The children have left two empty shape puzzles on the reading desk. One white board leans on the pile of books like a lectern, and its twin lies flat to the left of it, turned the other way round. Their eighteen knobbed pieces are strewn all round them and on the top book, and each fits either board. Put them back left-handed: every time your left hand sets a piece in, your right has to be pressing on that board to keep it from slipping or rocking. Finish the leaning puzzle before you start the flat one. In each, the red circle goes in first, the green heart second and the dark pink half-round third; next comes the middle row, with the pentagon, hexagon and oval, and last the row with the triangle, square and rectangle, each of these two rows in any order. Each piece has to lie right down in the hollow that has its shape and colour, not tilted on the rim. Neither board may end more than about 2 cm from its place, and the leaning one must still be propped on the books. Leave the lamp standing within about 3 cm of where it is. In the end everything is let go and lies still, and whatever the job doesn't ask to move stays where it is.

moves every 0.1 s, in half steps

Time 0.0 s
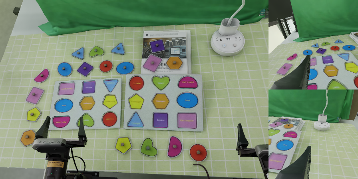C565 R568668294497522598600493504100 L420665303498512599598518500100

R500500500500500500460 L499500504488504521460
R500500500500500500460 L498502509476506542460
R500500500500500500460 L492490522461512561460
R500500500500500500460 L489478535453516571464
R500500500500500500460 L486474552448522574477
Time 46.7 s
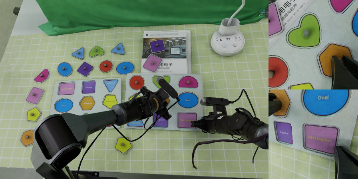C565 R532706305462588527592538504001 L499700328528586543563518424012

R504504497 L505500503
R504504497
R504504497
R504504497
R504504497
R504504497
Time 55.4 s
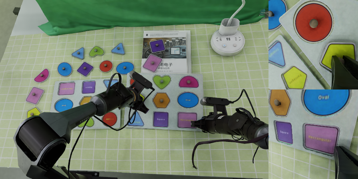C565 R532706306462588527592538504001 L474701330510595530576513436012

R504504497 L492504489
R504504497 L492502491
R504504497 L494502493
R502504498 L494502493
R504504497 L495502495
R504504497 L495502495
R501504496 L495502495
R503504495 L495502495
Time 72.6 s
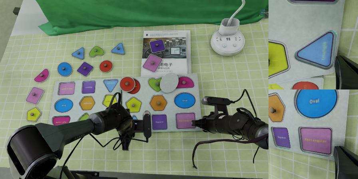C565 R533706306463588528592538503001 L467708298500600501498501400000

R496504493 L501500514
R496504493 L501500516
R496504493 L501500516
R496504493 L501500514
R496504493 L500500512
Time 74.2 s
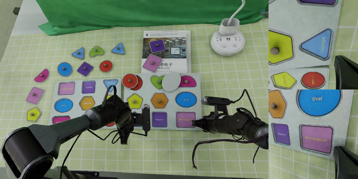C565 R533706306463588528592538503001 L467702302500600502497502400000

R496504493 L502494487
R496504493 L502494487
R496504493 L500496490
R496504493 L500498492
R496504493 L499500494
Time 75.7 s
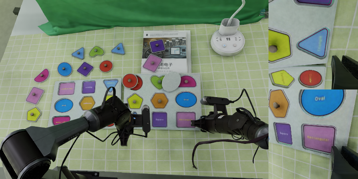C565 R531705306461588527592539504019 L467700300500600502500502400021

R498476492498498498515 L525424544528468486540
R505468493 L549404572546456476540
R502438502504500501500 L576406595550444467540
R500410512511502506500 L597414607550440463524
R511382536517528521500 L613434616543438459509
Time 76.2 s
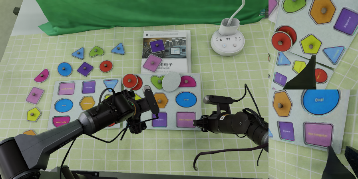C565 R534698305463589528593538501027 L478684314511595530535525410082

R525366554515554536500 L620454618537440460500
R534364565510576549500 L622476620529442460500
R534366567504584558500 L622488620526446458500
R536370566497584568500 L616508611520460465500
R536372566494584573500 L611524602517474472500
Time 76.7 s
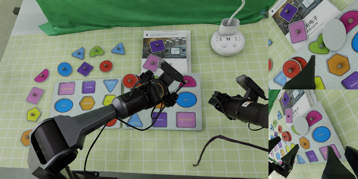C565 R543677317459576551564563457027 L501682336517584551572525435083

R533376563495574575500 L579536580509488486500
R530378559497568574500 L549542561507496493500
R521396545506548558500 L521526541
R511412533513534544500 L510508529
R502436518513516526500 L506496521
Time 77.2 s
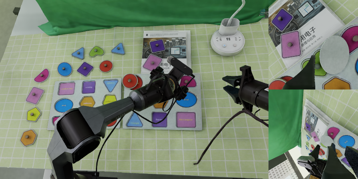C565 R549662327457561566514577438027 L509689343517583553575523438083

R496450509511506514500 L506492519
R495460505509502506500 L508492517
R494464501509500502500 L506494517
R494464501511498502500 L505496513
R494464501511498502500 L502498510
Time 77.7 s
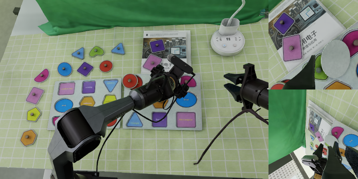C565 R550660328457558569509579439027 L510688345519582554575524438083

R494470501508498500500 L501500504
R494480501
R496490501
R496498499
R498502498
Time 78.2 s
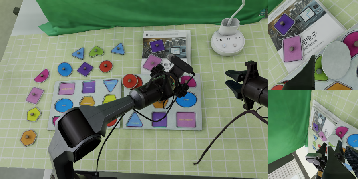C565 R550657328457556571509581442027 L510688346519582554575524438083

hold
L502508498500492502500
L501516496503486504500
L500520492503482504500
L502522487503482505500
L500518492503488505500
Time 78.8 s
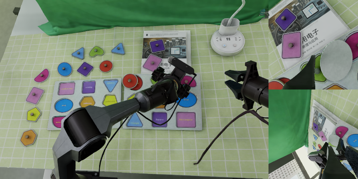C565 R550657328457556571509581442027 L510692346513581558580526446083

L500516498501492504500
L498514502
L496512503
L497512505
L497510505
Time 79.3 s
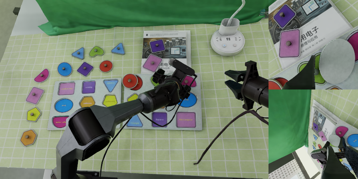C565 R550657328457556571509581442027 L510694346511581558581527448083

L497508505
L498504502
hold
hold
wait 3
L498502500500500500495
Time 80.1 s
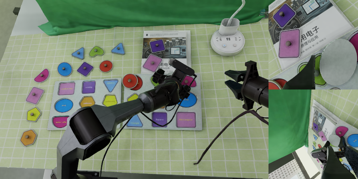C565 R550657328457556571509581442027 L510695346511581558581527448083

L498504502500500500495
L498504500500500500493
L498504500500500502493
L500504498500500502493
L500504498500500502493
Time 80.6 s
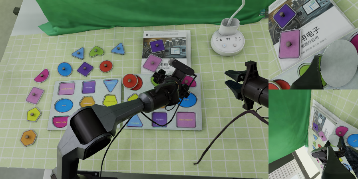C565 R550657328457556571509581442027 L510695347511580558581527448072

L500502498500500500493
L500502498500502500493
L500500498500502500493
L500500498500502500493
L499502496500500500495
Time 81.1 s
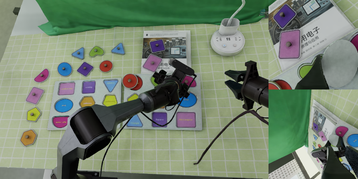C565 R550657328457556571509581442027 L510695347511580559581527448066

L499502496500500500495
L499496496498500500506
L499492496
L499484494
L499478494
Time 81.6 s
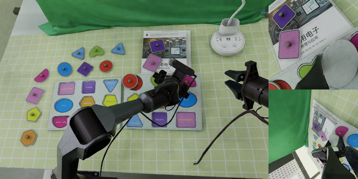C565 R550657328457556571509581442027 L510695347511581558581527447066

L499468494
L501460494
L503452493
L505448493
L505458495
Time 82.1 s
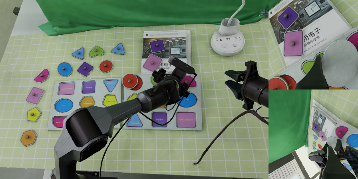C565 R550657328457556571509581442027 L509690346510581558581527448066

L503472495
L504480497
L504484497
L504484497
L504484497
L504486499
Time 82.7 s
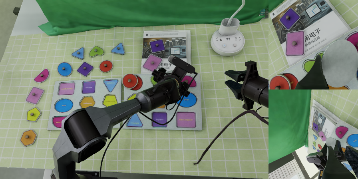C565 R550657328457556571509581442027 L509688345510581558581527448066

L504490499
L502496500
hold
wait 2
L489486488491490487500
L477472476481480475500
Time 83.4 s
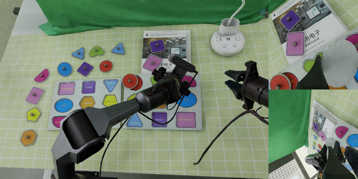C565 R550657328457556571509581442027 L510686344512581557583523449066

R487486488493510524500 L464456454465464460500
R477474478485520546500 L453452438453454448500
R456468466481518557500 L452452426444450444500
R441466459479512559500 L459454419439450441500
R432470457480502551500 L470458414437452441500
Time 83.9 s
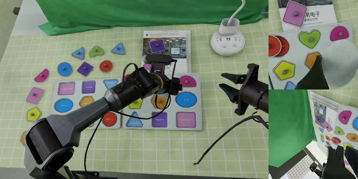C565 R543652323448550569483574434027 L502673331530588535594477476066

R426474456481496545500 L478458411437454443500
R427476454482492540500 L486458411435458444500
R429478451481490537500 L491456414434458446500
R430480449482488532500 L495454417434460446500
R430480447482486530500 L498452421432460446500
